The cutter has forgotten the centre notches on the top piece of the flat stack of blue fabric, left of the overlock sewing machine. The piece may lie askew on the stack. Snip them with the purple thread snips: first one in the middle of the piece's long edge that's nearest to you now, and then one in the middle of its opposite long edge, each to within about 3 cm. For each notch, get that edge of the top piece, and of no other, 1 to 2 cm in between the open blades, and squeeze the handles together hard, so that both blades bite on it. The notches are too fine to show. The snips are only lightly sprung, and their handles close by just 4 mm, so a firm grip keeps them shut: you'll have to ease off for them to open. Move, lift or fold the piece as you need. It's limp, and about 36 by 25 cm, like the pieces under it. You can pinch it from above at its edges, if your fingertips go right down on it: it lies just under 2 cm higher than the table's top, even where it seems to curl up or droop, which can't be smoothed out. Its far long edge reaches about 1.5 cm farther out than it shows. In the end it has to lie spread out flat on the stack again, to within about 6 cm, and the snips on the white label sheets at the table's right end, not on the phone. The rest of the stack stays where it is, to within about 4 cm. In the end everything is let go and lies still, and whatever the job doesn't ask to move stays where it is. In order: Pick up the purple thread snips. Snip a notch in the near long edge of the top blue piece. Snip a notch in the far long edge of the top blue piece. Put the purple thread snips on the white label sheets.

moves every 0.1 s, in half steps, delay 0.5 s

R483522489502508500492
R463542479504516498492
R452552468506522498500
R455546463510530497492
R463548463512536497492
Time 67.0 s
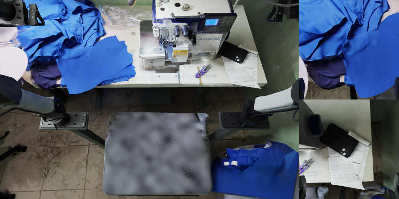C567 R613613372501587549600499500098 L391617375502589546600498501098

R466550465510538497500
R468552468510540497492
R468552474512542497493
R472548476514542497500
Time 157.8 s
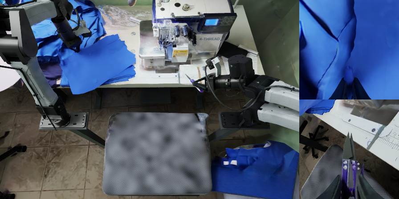C567 R548670341422556528560555558019 L406679395499600500567501426009

R537476521526470496490 L494512498498502500514
R548478524525472494490 L496510496498502500512
R564482533527472490490 L498506498498500500509
R542482529527472494490
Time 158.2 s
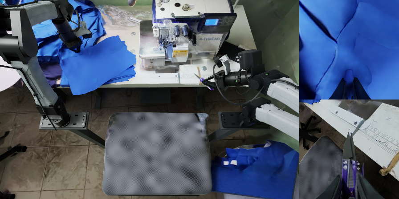C567 R559670343425561526560547565019 L406681394499600500567501426009

R544482531529472494490
R554484530525476492490
R569488537525476490490
R552490532523478492490
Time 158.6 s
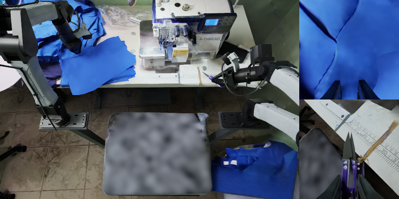C567 R571670346429566523559538571019 L405682394499600499566500425020

R556496532523478490490 L500486502
R564500531521480488490 L500474502
R577502538519482485490 L502464506
R581510538519480483490 L501448510
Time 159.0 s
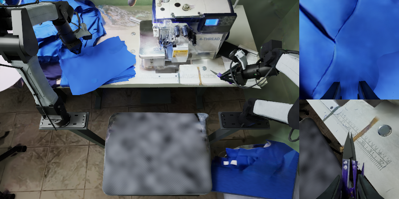C567 R579670349431568523555530578019 L405682394499600498566499425020

R581518538519480483490 L503434514508500499500
R560518528513482487490 L503438514510500499500
R552526528509486493490 L503424508514500499500
R552534534506490496490 L506408498514500499500
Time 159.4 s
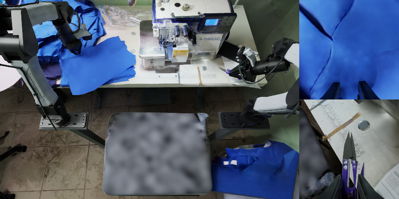C567 R591670354435572525550516585019 L405682392499600495566497425020

R550544536504494498490 L509388491516500499505
R538544531504494498490 L511388491518500499505
R526534524 L511404493516500499500
R517524517 L509420493514500499500
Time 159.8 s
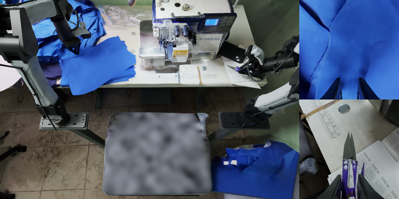C567 R602673358440576526544505590019 L405678391499600492566495425020

R513518515 L510430495514500499500
R511516513500502506490 L511434493514500499500
R509514513498502506490 L512436497514500499500
R507512513498502506490 L512440499514500499500
